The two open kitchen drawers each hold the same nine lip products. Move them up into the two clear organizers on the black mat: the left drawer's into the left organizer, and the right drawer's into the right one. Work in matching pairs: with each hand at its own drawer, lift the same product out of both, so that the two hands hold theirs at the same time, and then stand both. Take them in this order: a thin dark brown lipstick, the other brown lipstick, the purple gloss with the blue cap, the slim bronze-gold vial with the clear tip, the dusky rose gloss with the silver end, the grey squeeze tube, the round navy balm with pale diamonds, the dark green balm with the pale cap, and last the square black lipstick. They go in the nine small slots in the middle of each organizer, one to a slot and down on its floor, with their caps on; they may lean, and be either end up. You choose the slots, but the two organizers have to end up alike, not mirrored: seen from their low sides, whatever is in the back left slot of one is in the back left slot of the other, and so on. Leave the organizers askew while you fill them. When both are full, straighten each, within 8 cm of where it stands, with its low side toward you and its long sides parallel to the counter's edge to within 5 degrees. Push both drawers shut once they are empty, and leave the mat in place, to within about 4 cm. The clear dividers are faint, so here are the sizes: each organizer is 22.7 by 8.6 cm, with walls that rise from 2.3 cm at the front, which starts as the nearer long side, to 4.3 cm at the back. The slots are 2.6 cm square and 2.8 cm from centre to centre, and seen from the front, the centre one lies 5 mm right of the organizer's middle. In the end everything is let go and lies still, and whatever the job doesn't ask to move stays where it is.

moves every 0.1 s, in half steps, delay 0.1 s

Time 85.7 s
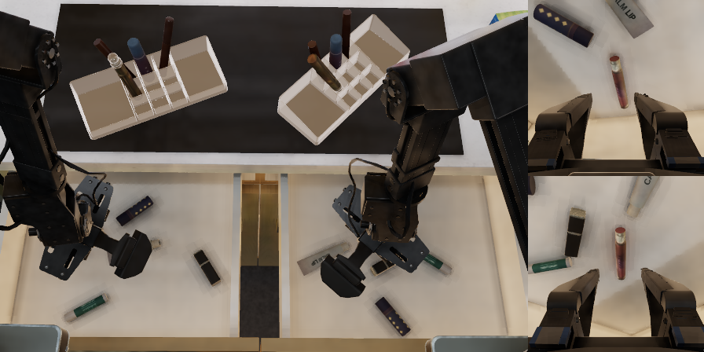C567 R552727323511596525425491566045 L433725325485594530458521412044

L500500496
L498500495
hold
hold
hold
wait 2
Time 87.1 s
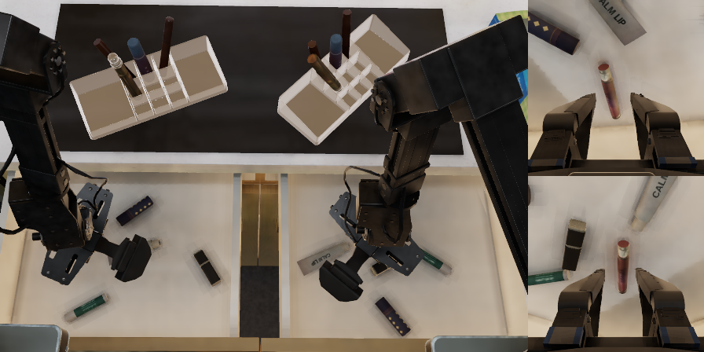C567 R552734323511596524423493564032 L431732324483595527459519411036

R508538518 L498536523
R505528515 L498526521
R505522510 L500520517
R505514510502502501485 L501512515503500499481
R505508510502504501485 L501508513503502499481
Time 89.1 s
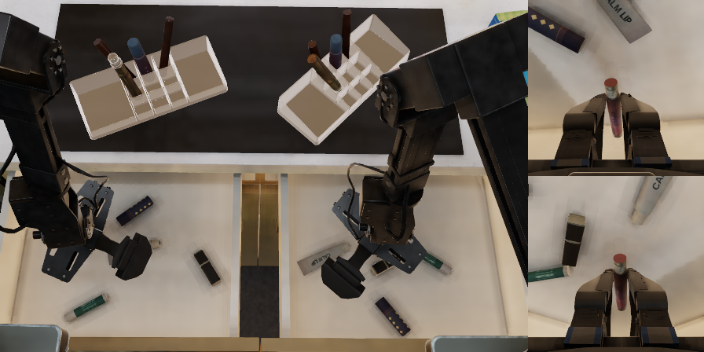C567 R553732324511596525424492565014 L431730325483594529458520411015

R494490498 L506492500
R493490502 L504492500
R496492500 L504494501
R496494500 L503496499
hold
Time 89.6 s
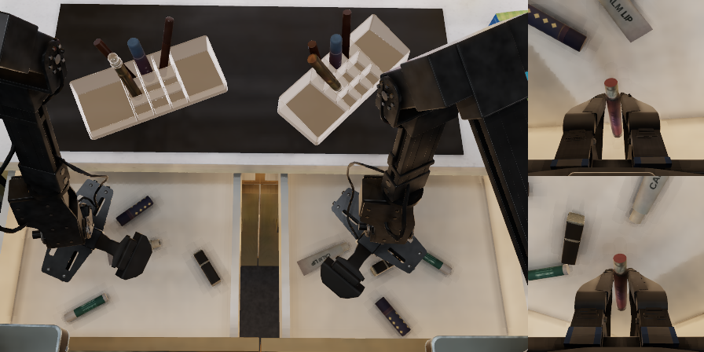C567 R552731324511596525424492565014 L431729325483594529459520411015

hold
hold
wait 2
R501480496502508507490 L512484502506492496490
R502460494505516515490 L524466505512482490490
R504438495506524524490 L540446513518476486490
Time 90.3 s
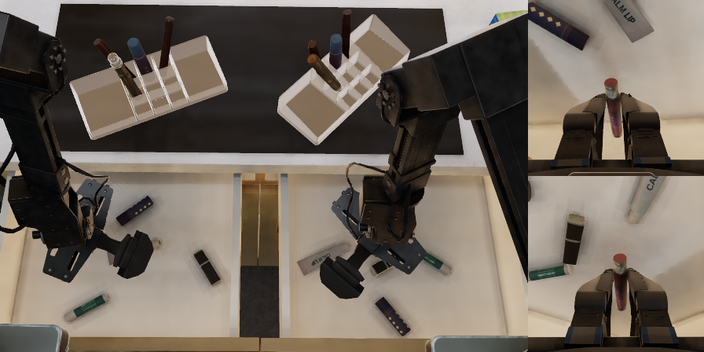C567 R552730323510596525425491566014 L432728325483594530461521410015

R508428495506526528490 L550436515522474483490
R510422502506528528490 L553432518524472481490
R508424501506528530490 L550432519524470481490
R507426505506530530490 L548434520524468481490
R508428507504528529490 L548434525524468481490
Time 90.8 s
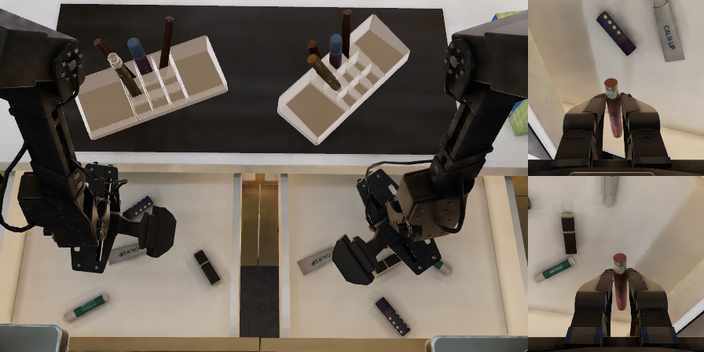C567 R551715322496596528444474579014 L442715328488590542486540409015

R508432512503528531490 L546436526524468481490
R509434516503528531490 L548438527525468480490
R510438519503528531490 L544440530526468478490
R509440523504528529490 L543440534526468478490
R508446529503526531490 L542442535526470478490
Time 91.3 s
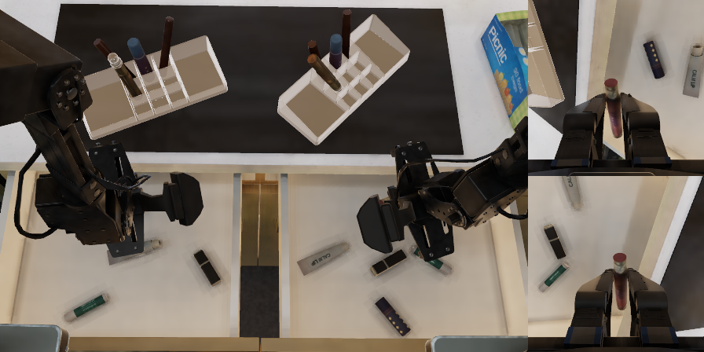C567 R551697326479591535475461588014 L453700333490582556518557420015

R506448534503526531490 L543444538526468478490
R507454543503526531490 L546446543526468476490
R506456552502524533490 L549448546529468475490
R505458564504522534490 L545450551529470475490
R509460572504522534490 L546450554529470475490
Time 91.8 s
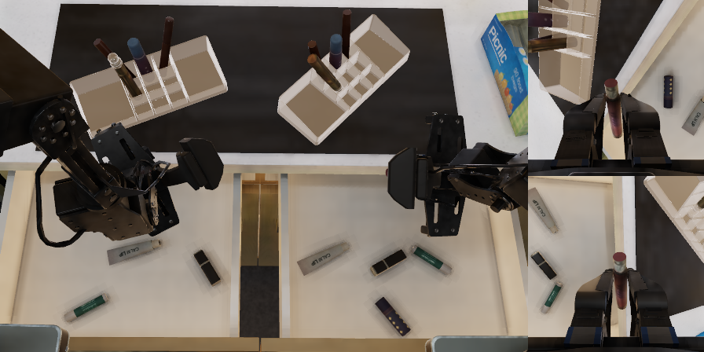C567 R552686333465584541504458591014 L461689339487573567546564439015

R507464578504522536490 L543452555527470474490
R508466580502522535490 L543452555530468473490
R506470584501522537490 L541456556530468473490
R506476584499520536490 L540456558530470473490
R506480584496520537490 L537460561529470475490
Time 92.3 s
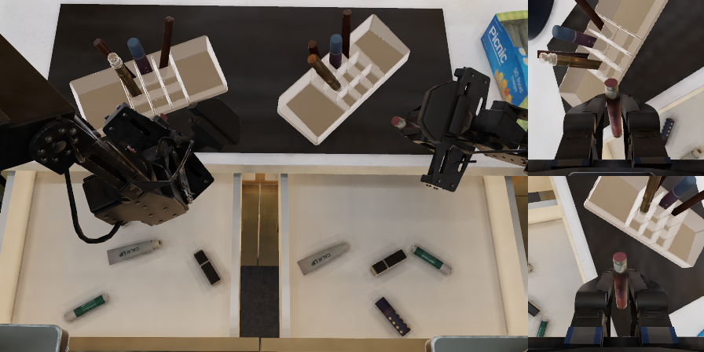C567 R552677348452573548531463588014 L468680348482562577569563465014

R505482583496520537490 L531466559527470474490
R504484585494520538490 L528472560527470474490
R501486586494518538490 L525474559526470476490
R497488587493518540490 L519478563526468476490
R496492582493518540490 L514482563526468476490
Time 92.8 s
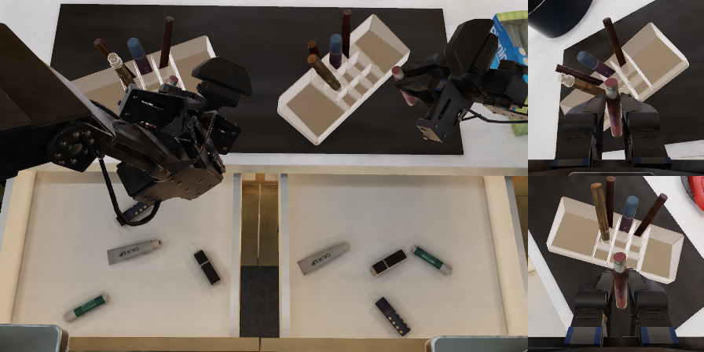C567 R551673365440561552552480583014 L472674359474551582585552495014

R492492583493518540490 L507484567527470474490
R488496575492516538490 L499488564526470478490
R494500555494512526490 L495492552519478484490
R488500547498510523490 L493494547516482487490
R485500544498510523490 L492494544516482487490
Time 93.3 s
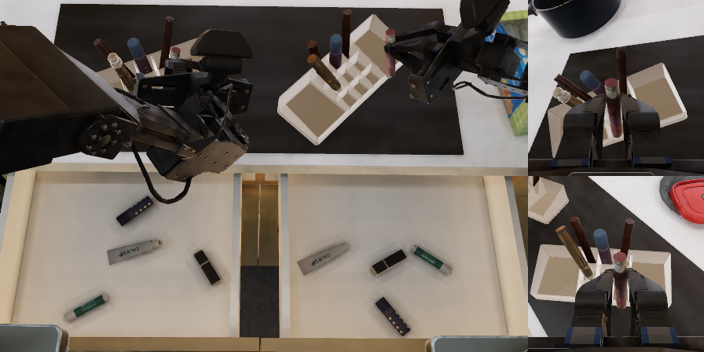C567 R548671378433549555563498578014 L474672368466543584591538518014

R482502540496508522490 L490496543515482489490
R482500536497506518490 L489498539514486490490
R489500530499506513490 L496496533512490492490
R488498525500504511490 L493498529509492493490
R489500524499504513490 L496496528508492495490
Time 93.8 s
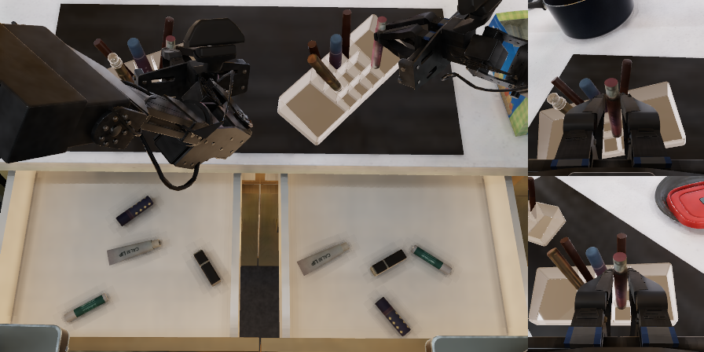C567 R545672384430543558567509574014 L472673374460539583591528530014

R489500524499504513490 L493496529508492495490
R487500523499504513490 L490496531509490493490
R487500523500504511490 L493496529509492493490
R491500518501502509490 L495496524508494497490
R496498516502502505490 L499494519505496498490
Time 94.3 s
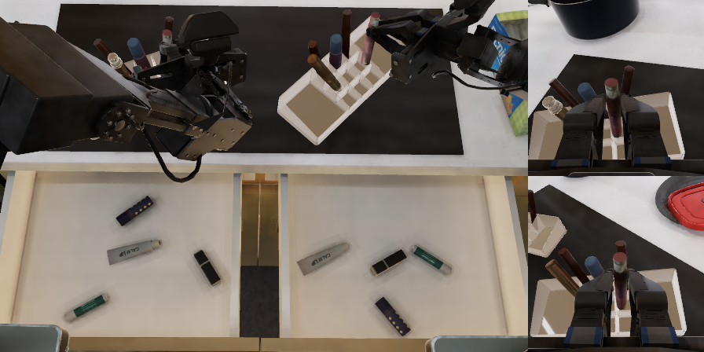C567 R543673386429540559568515572014 L471673377458538582590524536014

R499498513 L498492516
R499496513 L499494515
R499496513 L501492515
R499496513 L500492517
R501498509 L498494512
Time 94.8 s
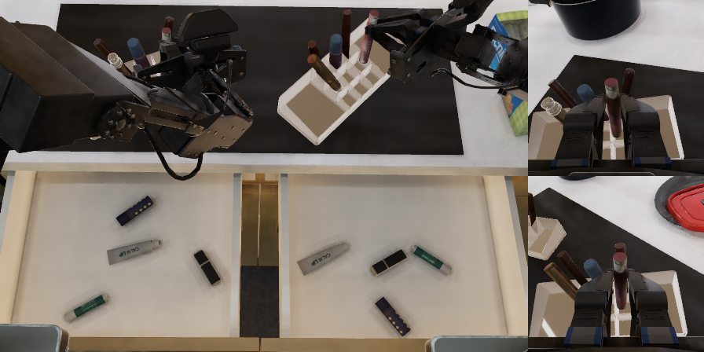C567 R543673387429539559568516571014 L470673377457538582590523537014

R500496506 L500498506
L502498505
hold
hold
hold
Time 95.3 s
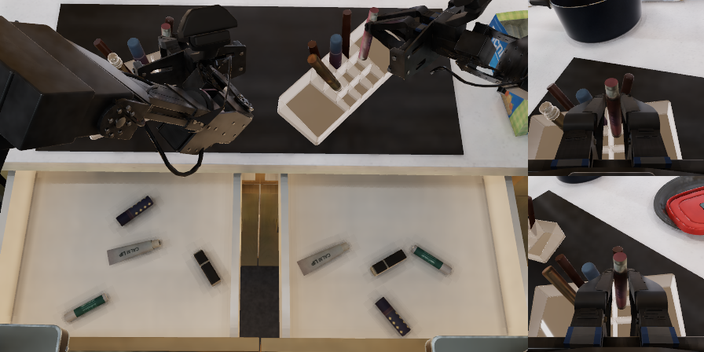C567 R543672388429538560568516571014 L470673379456537582590522538014

hold
R499508497 L501506498501502503490
R500512500497500501490 L498510499
R498516499 L502514501
R497516501 L502514501
R497518501 L497518501
R497518501 L499520502
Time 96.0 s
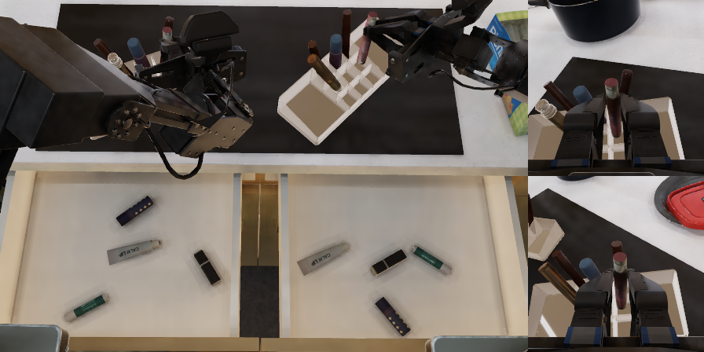C567 R542675388429538559568517571014 L470675379457536583590523537014

R496520499 L497522501
R496520499 L496522500
R496518500 L498518499
R496516499 L498516499
R494516498 L498516499
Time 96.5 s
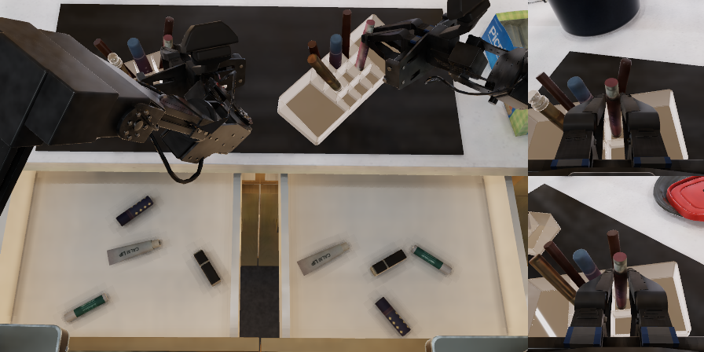C567 R543680388429538559569518571014 L470680379457536583590523537014

R496514499 L498516499
R496512499 L498512499
R496506499 L498506499
hold
R496500499
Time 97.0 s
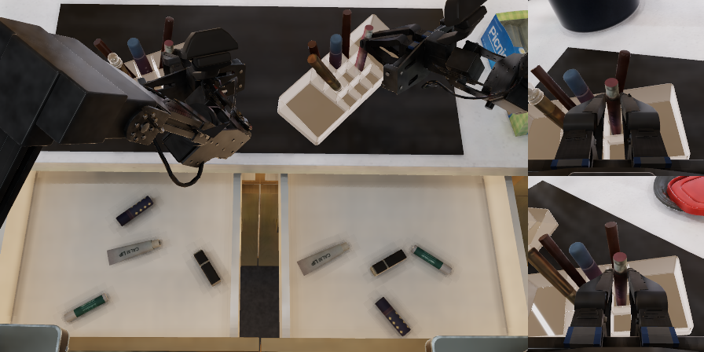C567 R542682388429538559569518571014 L470682379457536583590523537014

hold
R496500499
hold
hold
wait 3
R500500500500500500514 L500500500499500502514
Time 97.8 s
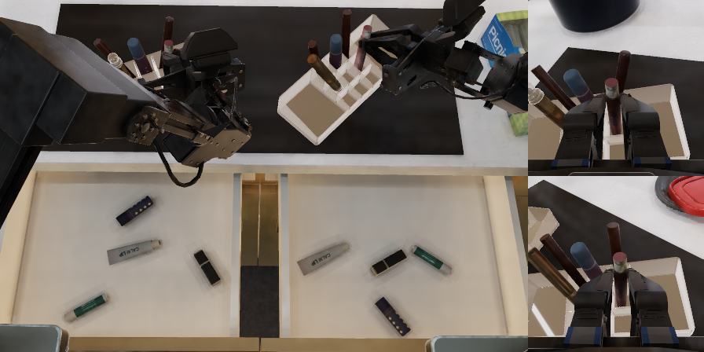C567 R542682388429538559568517571014 L470682379457536583590522537014

R500500500500500500507 L500500500499500502506
hold
hold
hold
hold
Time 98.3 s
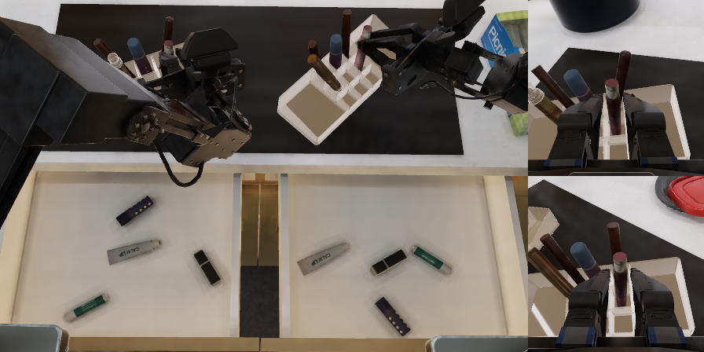C567 R542682388429538559568517571021 L470682379457535583590523537020

hold
R511496489 L508498486
R523494479 L517494472
R547482467 L529482451
R567464464 L541472437
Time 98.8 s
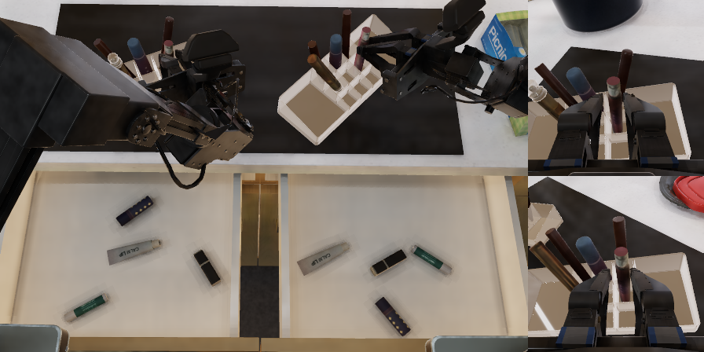C567 R542683385428538558567518572021 L470682377455535582589524538020

R559464475 L538468452
R523480462504496489500 L503488452498496482500
R492500443505488476500 L468506449495486468500
R485500456503488482500 L467508462495488474500
R480502452502488479525 L464512459493486474525
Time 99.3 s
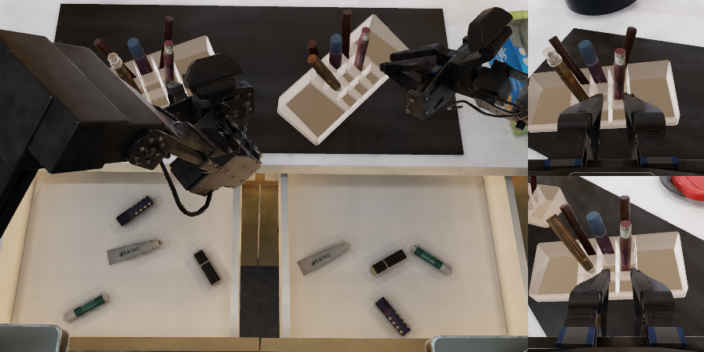C567 R549681376429542556566512574021 L473681366457541580590515541020

R481508439503486475525 L455518449491484467525
R476510429503482469514 L446522439490480460515
R473512425501482468500 L447522437488478459500
R475514424501482468500 L445524436487478461500
R475516424501482468500 L448524435487480461500
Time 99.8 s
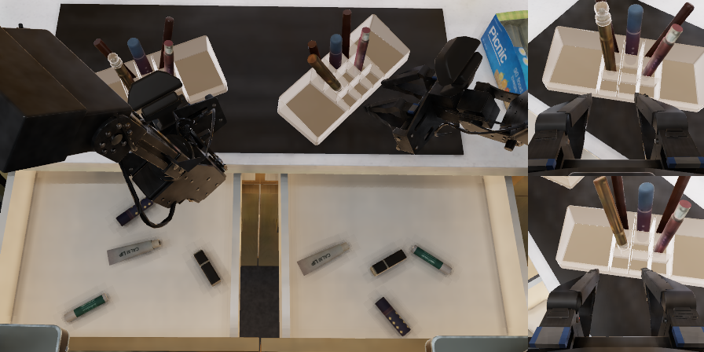C567 R544685362433556548556496583045 L464686355460557571585493553044

R477516425501482470500 L450526436487480461500
R477518425501482470500 L452526435485478462500
R481518426499482470500 L452528435485478462500
R482520425499482470500 L452528435484478464500
R484524425499480470500 L456528436481478465500
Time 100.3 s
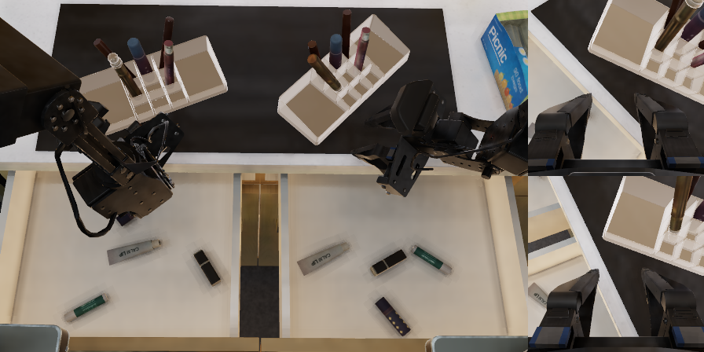C567 R538690346441570540540483590045 L455692343469574560568473568044

R484524425497480469500 L458530437481476465500
R485526428497480469500 L462530436481476465500
R486526430497480469500 L462534436481476467500
R487530433497480469500 L467534440478476468500
R491534434495480468500 L468536438475476469500
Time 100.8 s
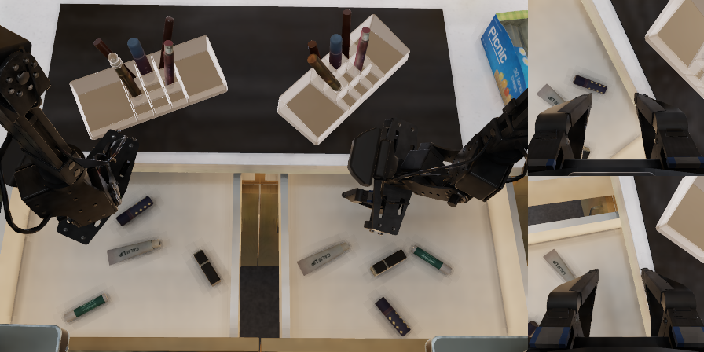C567 R534697333453583531518475595045 L448698333482587547544464582044

R492538437494480470500 L469540437475474471500
R494542438492480469500 L470544437474474473500
R498548437491480469500 L475546437472474472500
R498550439491478469500 L478546440472474472500
R502554443489478468500 L482548442471474474500
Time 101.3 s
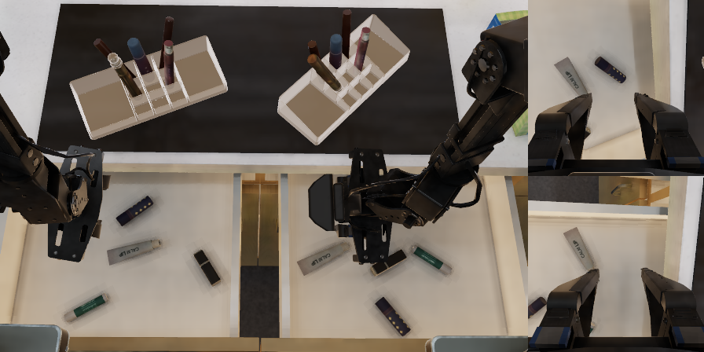C567 R531705322468592523494473596045 L444706325497595533515468594044

R501556453490480470500 L487548446471474474500
R502558462490480470500 L493550452472476472500
R503558465489480472500 L497550463473476475500
R506540474490488481500 L497536469480484484500
R507536481491490484500 L500532472482488487500
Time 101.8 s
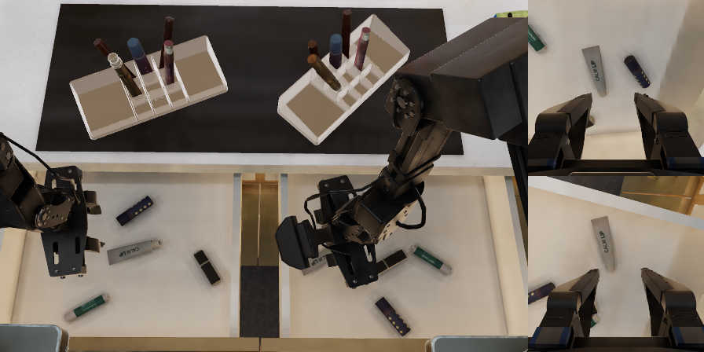C567 R530716315484598515472481594045 L442715320513598518489483598044

R508536484493490485500 L503532475483488487500
R509534482492490486500 L500532478485488488500
R506530485494492489500 L500528478486490491500
R507522488493494491500 L498520478488492493500
R507520488493496491500 L499518480490492494500
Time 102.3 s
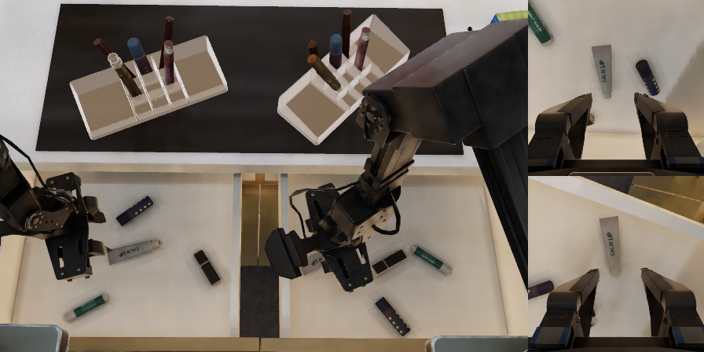C567 R530722314491599512463486592045 L444721319521597512479492598044

R509520486493496491500 L499518480489492496500
R509522486495496492500 L499520480489492496500
R507520488494496493500 L500520483490492494500
R507516488494496493500 L499516480491494496500
R507510488495498496500 L497510480492496499500
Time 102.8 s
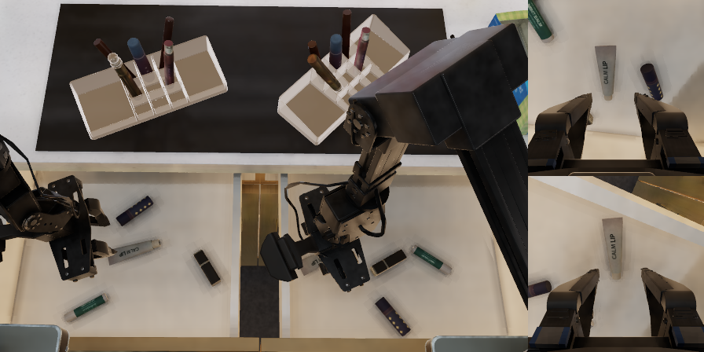C567 R530725314495599510459489590045 L445724319525596509474497597044

R508506486 L496504481494498500500
R508506486 L495504479493496502500
R508506486 L495502481493496502500
R509504488 L495504481493498502500
R507504488 L497502486
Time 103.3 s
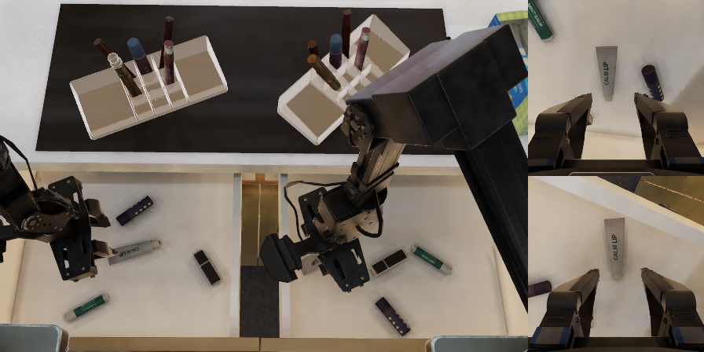C567 R530726314496600509458490590045 L445725318526596509474499596044

R505502491 L498502489
R504500495 L497500490
R504500495 L498500493
R504500495 L498500493
R501500496 L500500494
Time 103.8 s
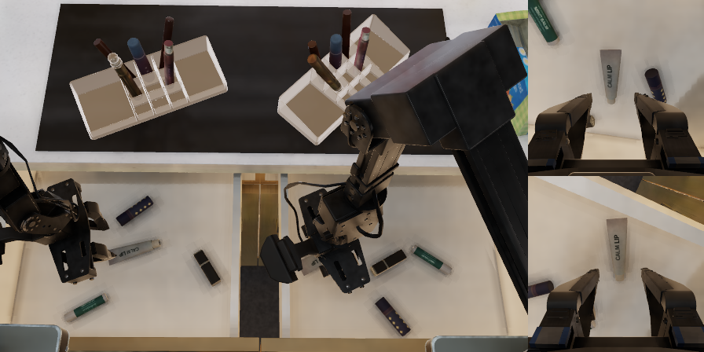C567 R530726313496600508458491590045 L444725317525596507473500596044

hold
hold
hold
hold
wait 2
R499526502500500500490 L504526500
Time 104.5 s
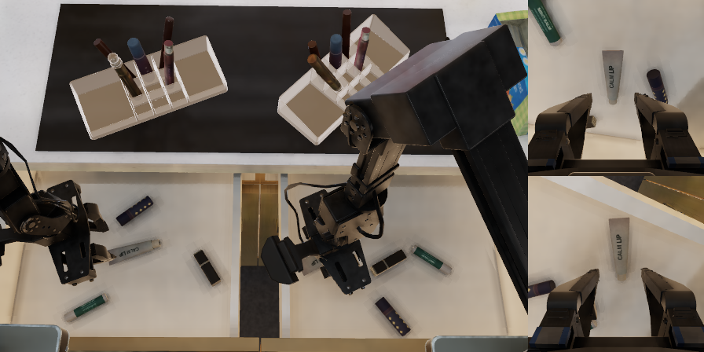C567 R530726313497600508458491590045 L444725317525596507473500596044

R499552502500500500490 L508554501501498498500
R496562509500500500494 L512564507
R492558514 L515560512
R492546514 L514546514
R495538513 L514538514
